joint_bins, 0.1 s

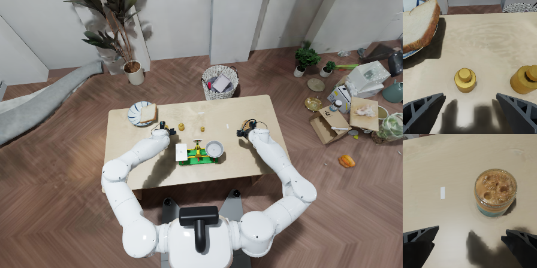R joints -34 -32 25 -84 107 40 -31, 570 -309 114, 56 9 -83, -4 -99 -13, 78. L joints 3 -57 28 -71 -126 12 34, 635 196 78, 63 1 -77, 2 -100 0, 60. Camera 1 -6 1289, 44 -2 -90, -5 -100 0

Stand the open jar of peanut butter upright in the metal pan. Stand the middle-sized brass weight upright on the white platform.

128 128 127 130 121 126 133 255 130 126 128 133 130 126 125 195
